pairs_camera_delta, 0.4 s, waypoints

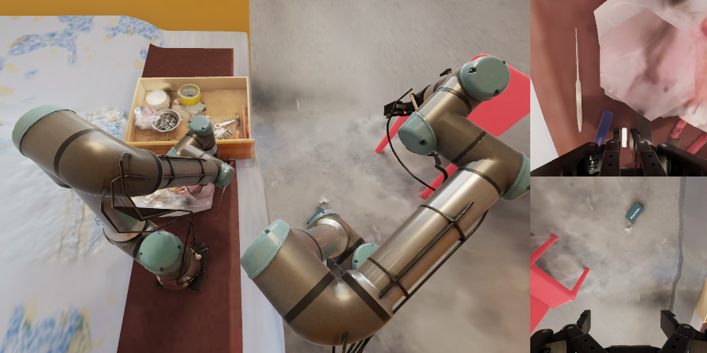R 398 -175 791, 3 -1 100, -100 -4 3, 88. L -219 -13 1175, -2 51 86, -97 -21 10, 16. Camera 1032, 2 -51 -86

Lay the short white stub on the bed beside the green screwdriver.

L: position x=+1 y=-16 z=-25 rotation rx=+0.1 ry=+0.0 rz=+0.0 grip=+24
